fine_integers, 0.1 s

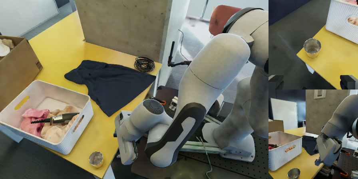R 478 279 159, 41 28 -87, 57 -82 0, 77. Camera 312 503 841, 24 -60 -76, -93 -37 0
47845,27886,15930,-27607,-8689,-7432,7723

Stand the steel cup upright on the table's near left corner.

done
